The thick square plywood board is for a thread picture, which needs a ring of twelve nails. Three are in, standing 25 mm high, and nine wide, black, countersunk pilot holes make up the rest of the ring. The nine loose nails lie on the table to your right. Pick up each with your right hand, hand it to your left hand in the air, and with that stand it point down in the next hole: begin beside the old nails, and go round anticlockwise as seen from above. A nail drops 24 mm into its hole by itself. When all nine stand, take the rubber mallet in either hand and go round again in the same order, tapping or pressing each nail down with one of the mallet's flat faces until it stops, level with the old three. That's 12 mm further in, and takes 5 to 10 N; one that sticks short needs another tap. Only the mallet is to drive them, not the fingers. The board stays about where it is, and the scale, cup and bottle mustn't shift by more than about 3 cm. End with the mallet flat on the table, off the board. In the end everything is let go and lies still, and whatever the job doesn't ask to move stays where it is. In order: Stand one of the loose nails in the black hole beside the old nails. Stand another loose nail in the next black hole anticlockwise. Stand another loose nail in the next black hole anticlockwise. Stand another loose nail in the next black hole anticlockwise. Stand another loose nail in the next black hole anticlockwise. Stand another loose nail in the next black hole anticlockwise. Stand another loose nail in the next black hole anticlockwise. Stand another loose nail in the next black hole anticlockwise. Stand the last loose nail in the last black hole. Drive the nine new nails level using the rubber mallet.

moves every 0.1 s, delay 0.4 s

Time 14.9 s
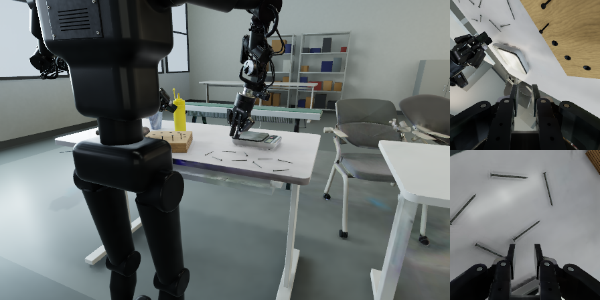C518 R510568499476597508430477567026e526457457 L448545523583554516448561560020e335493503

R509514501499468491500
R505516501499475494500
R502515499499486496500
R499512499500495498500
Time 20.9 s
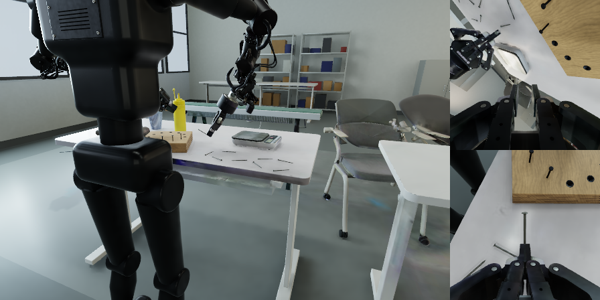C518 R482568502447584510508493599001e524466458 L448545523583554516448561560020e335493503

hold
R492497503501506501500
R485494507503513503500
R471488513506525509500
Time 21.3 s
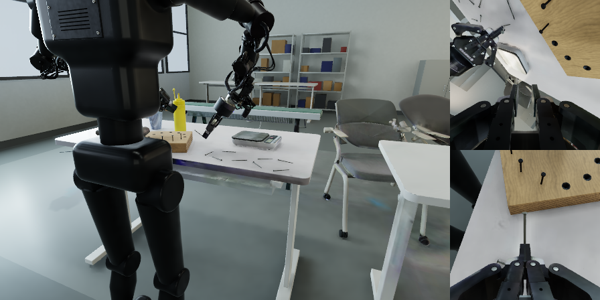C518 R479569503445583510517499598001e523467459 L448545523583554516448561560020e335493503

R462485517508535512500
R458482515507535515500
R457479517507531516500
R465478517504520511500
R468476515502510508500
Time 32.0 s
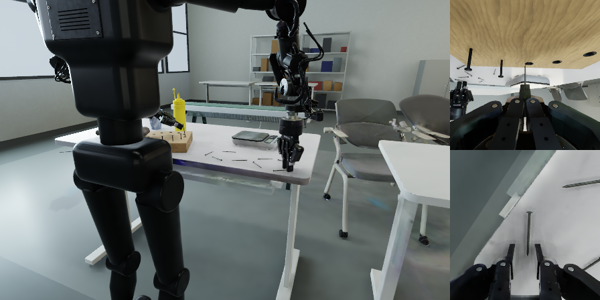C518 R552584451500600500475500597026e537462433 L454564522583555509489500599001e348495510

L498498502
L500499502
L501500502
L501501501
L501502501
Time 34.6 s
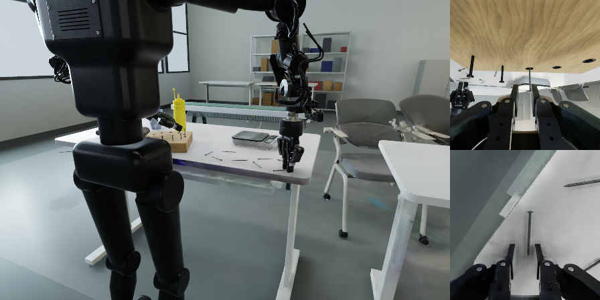C518 R552584451500600500475500597026e537463433 L453566522583555508490501599019e348496510

hold
hold
R500500500500500500474 L498492500
R500500500500500500474 L497485500499499500500
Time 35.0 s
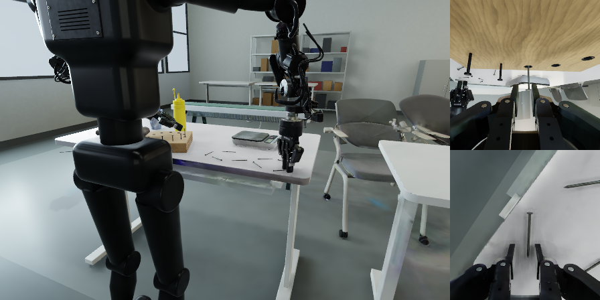C518 R552584451500600500474500597026e537463434 L453565523583555509489500599019e348495510

R500500501500500500486 L495473500493494499500
L492466499489490498500
L489468498484486497500
L487473497479483496500
R498494501 L488480497477482495500
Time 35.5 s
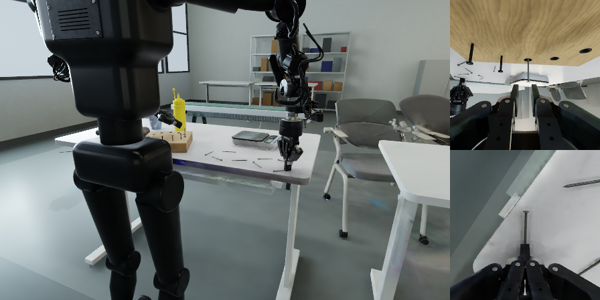C518 R552584451500600500475500597001e537463434 L453560523583555509487503599019e345494510

R497488502500501501500 L490485497477482495500
R488475509501504504500 L494493498478482495500
R479466516501507506500 L498498498479484495500
R465466529502509508500 L502501497485488496500
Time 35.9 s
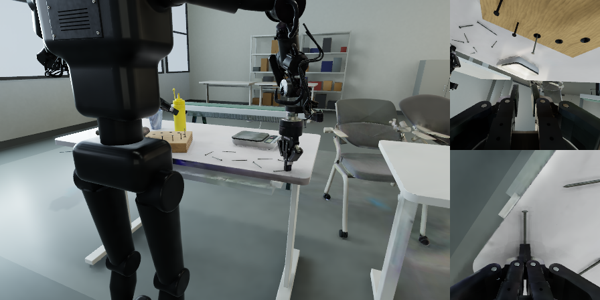C518 R552584451500600500475500597002e537462433 L449547523584553514467529590019e338491508

R456469537502511509500 L504501497490492497500
R449477541501510510500 L503501496494497498500
R448484541501508509500 L502500498
R444491541500507509500
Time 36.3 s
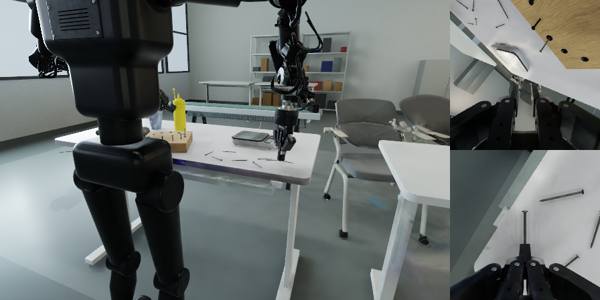C518 R545575456494600500482499598002e538455432 L447545524583552519450556566019e334492503

R443494541500507508500 L501500498
R443498541500507508500e484506536 L501500498
R443501540499507508500e481508539 L501500498
R449506538499506507500
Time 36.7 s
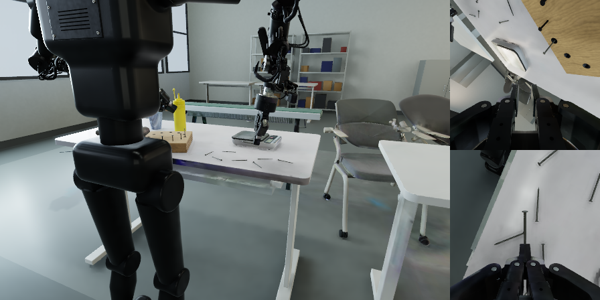C518 R524566472481598503498496600002e537452437 L448545524583552520448561559019e334494502

R450508537499506507500
R463509525498504505500
R474507516499502504500
R489504507
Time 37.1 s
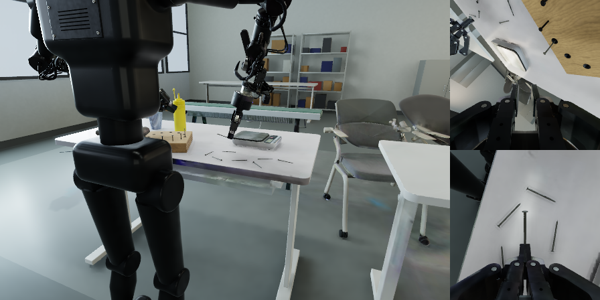C518 R501566489470595506511497599002e531455450 L448545524583552519448561559019e334494502

R497501501e495497506
Re497495505
hold
hold
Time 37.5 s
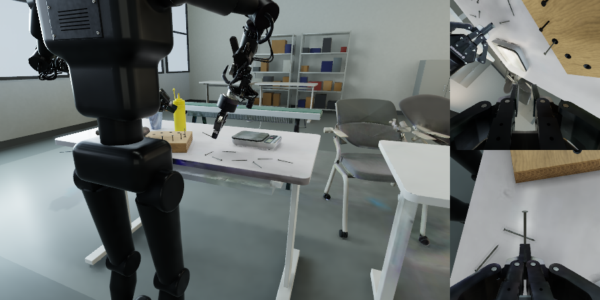C518 R488569499463593507517500599002e525461458 L448545523583552519448561559019e335494502

hold
hold
R493498504502505502500
R486496506504509503500
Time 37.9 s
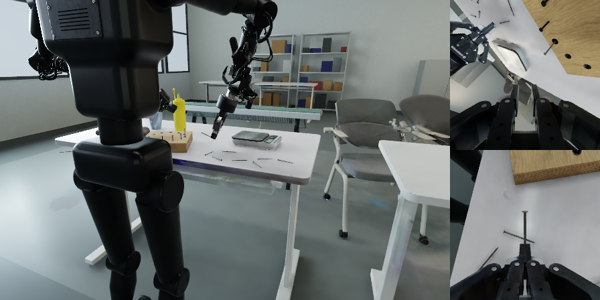C518 R488569499463593506517500599002e524461459 L448545523583552519448561559019e335494502

R473493511507518508500
R462491515509525513500
R456490516510529518500
R454490517511530521500
R456488517509526520500
R458485517506521518500
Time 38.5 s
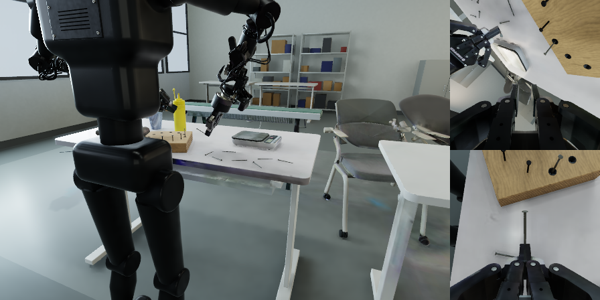C518 R479566504458588523536493593002e526463456 L448545523583552519448561559019e335494502

R464481517504512512500
R472480514501504506500
R483482512
R490485510
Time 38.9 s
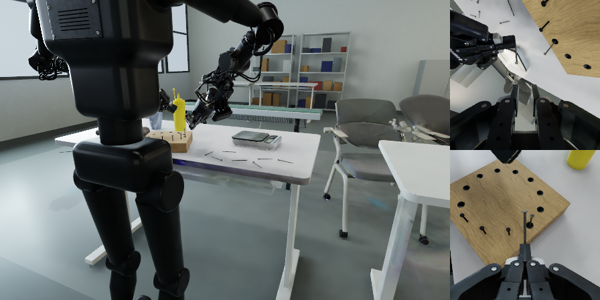C518 R463560513452570553571495570002e528473450 L448545523583552519448561559019e335494502

R495491506
R496494504
R498497501
R499498500
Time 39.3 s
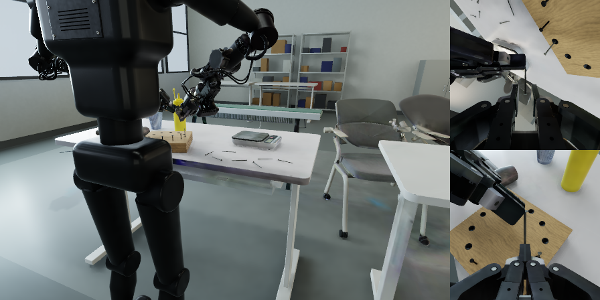C518 R453553519451565558576500564002e526476451 L448545523583552519448561559019e335494502

hold
hold
hold
L500500500500500500481
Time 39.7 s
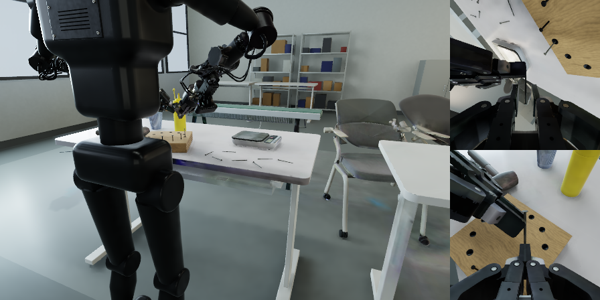C518 R452551520450564558576500565002e525475453 L448545523583552519448561559019e335494502

L500500500500500500481
L500500500500500500491
hold
hold
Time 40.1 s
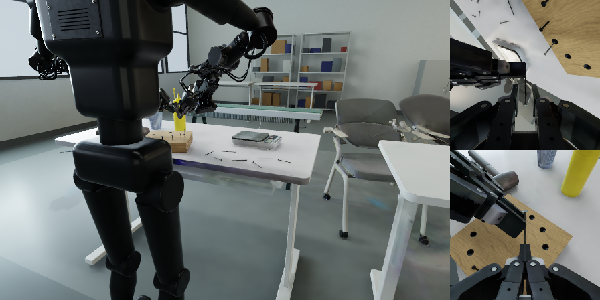C518 R452551520450564558576500565002e525475453 L448545523583552519448561559014e335494502

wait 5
R500500501500500500526
R500500501500500500526
R500500500500500500518
hold
hold
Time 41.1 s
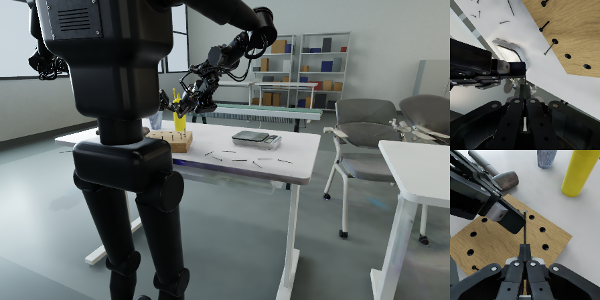C518 R452551520451564558576500565005e525475453 L448545523583552519448561559001e335494502

hold
hold
R502498497 L500500500501500500499
R505496495
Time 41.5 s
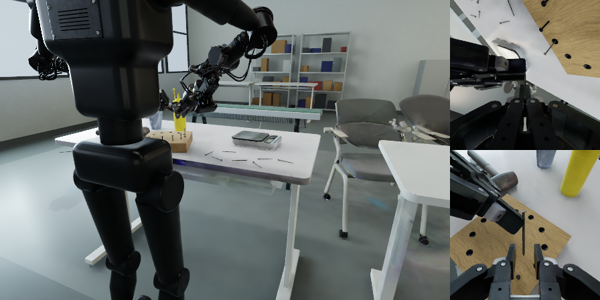C518 R452551520451564558576500564025e526474452 L448545523583552519448561559001e335494502

R520494488499500497500 L501500504507504502499
R532493481497499494500 L503500508513508504499
R547497476495498491500 L504503514519513506499
R556500475494498490500 L504506517524516507499
R562504475493498489500 L504511519526517507499
R562505476493498489500 L504515517526518507499
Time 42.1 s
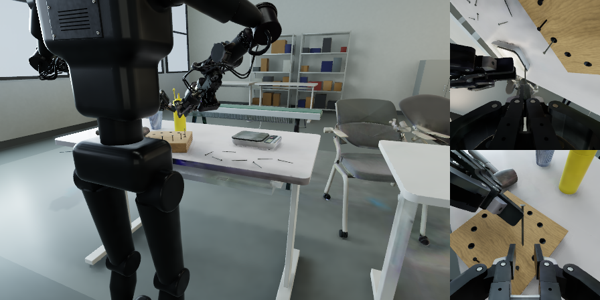C518 R457549516452566557576499565025e529471449 L448545524583552519450557565002e335494503

R562506476493498489500 L504520514523516507499
R563507476493498489500 L504524511520514506499
R562508476493498490500e506487478 L503525506512509503499
R562509476493498490500e505491480 L502524503506504501499
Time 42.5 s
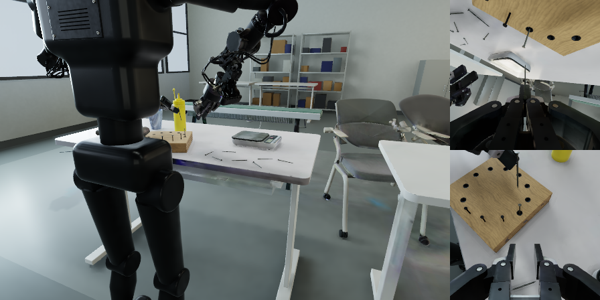C518 R478550505459578548573496568025e536459440 L450549529583554518464526590002e339491509

R561511475493498490500 L501518501503502501499
R561513474492497489500 L500512499
R560513475491497489500 L501505500
R560513476491497489500
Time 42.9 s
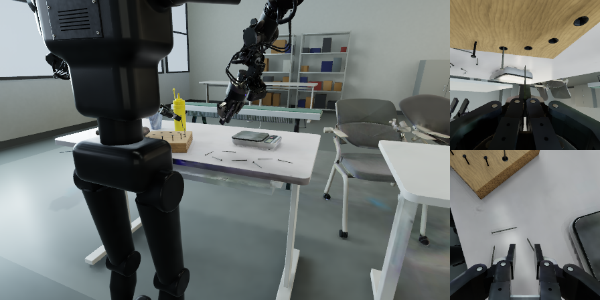C518 R502553495469587538568493573025e538452432 L451558533582555517479501598002e344492512

R559515476491496489500
R558517475489495488500
R554521475487494487500
R552524476485493486500
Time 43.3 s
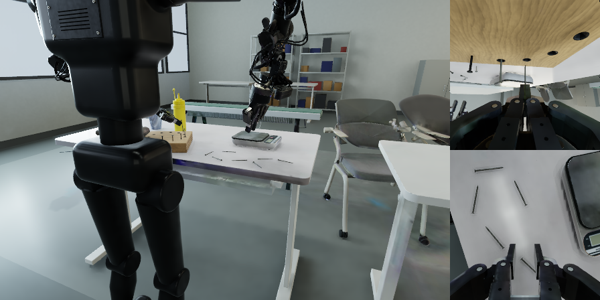C518 R526558484482595525564492577025e539450429 L451562533582555517480500598001e347494511

R540527481486494488500
R529529486488495489500
R513523492492496494500
R504515495496498498500e492511516
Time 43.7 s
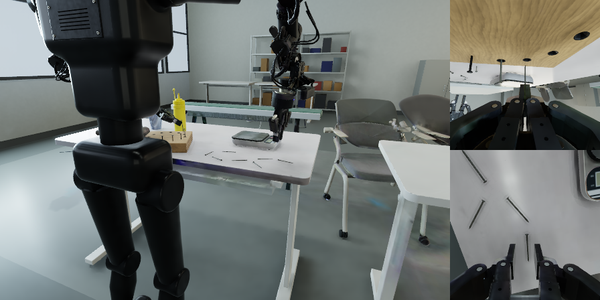C518 R550566474498600508556494582025e538453433 L451562533582555517480500598002e347494511

R500507498e495503510
hold
R501500502
hold
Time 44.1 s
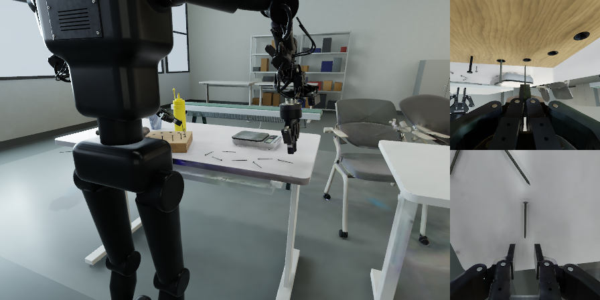C518 R560575469510599494552500586025e535461442 L451562533582555517480500598002e347494511

hold
hold
hold
R500503500 L500501500
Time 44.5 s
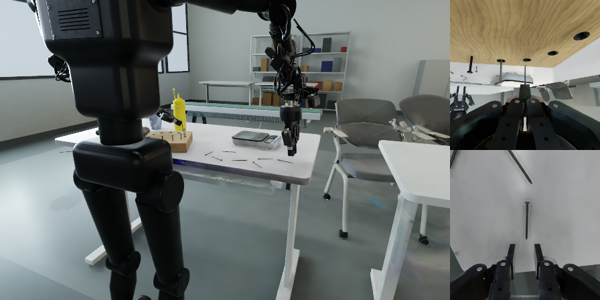C518 R560576469511599494551500586025e534462444 L451562533582555517480500598002e347494511

R500506500 L500502501
R499506499 L500502500
R499506500 L500502500
R499507501 L500503500
R499506501 L500502500
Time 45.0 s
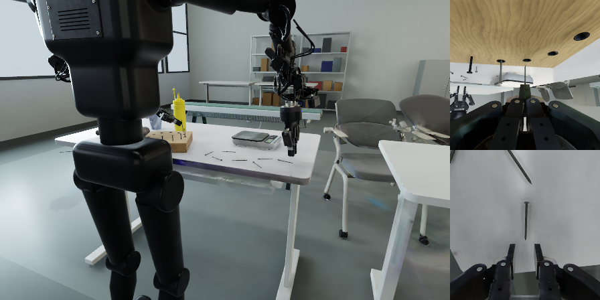C518 R561577469511599494551500586025e533463444 L451563533582555517480500598002e347494511

R499506501e495504508 L500502500
R499507501e494505509 L500502500
R501505501 L500502500
R500505502 L500502500
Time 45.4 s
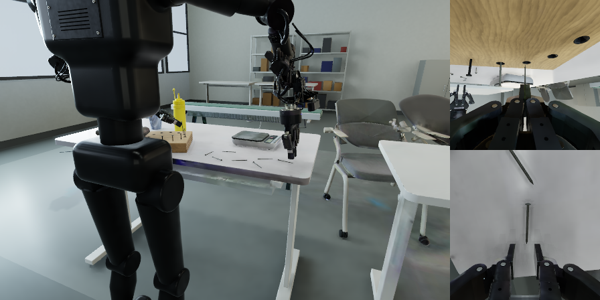C518 R560579469511599493551500586025e533465445 L451563533582555517480500598002e347494511

R500507500 L500503500
R499507500 L500502500
R499504500 L500502500
hold
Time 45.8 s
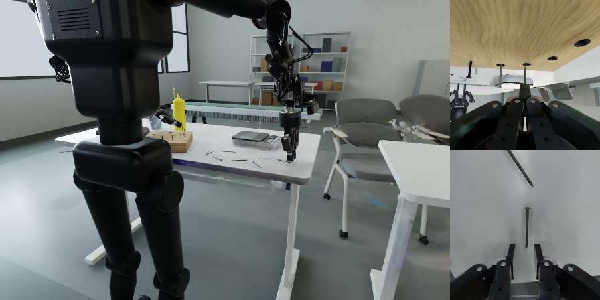C518 R560581469511599494551500586025e531466447 L451564533582555517480500598001e347495511

hold
hold
hold
hold
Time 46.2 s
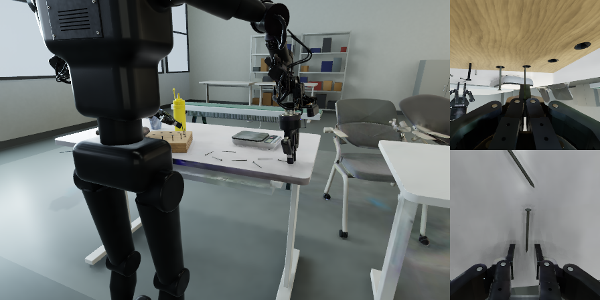C518 R560584469511599494551500586025e530469447 L451565533582555517480500598001e348495510

hold
L500500500500500500519
R499501500 L500500500500500500519
R499502500 L500500500500500500515
R500502500
hold
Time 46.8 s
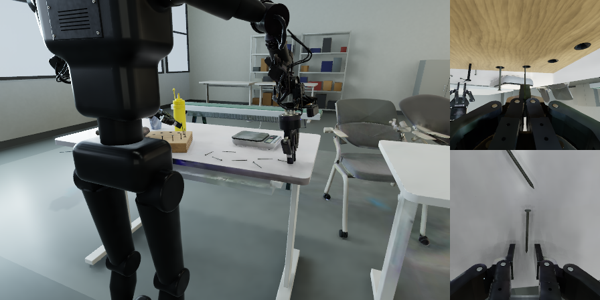C518 R560584469511599494551500586025e530469447 L451565533582555517480500598001e348495510

hold
hold
hold
R500500500500500501475 L499492499499499500500
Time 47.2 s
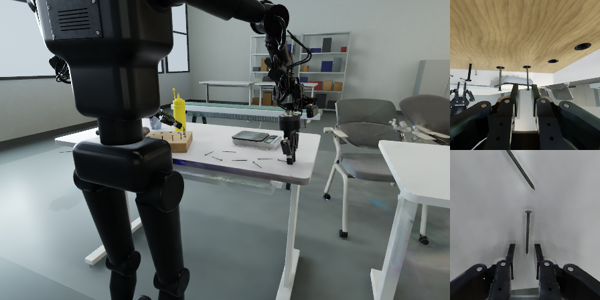C518 R560584469511599494551500586025e530469448 L451565533582555516480500598020e348495510

R500501500500500501475 L499485498
R500501500500500500487 L496474496494495498500
L493466493490491496500
L491467489484487494500
L490472487480485494500
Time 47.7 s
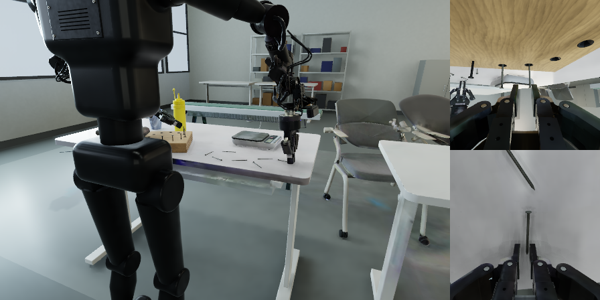C518 R560584469510599494551500586008e530470447 L451563532582555516480501598020e347494510

R498495500 L491479486478484493500
R497490501 L493483486478484493500
R488476505501499503500e504470504 L497491489478484493500
R479466510502498505500e505459503 L501496492479485493500
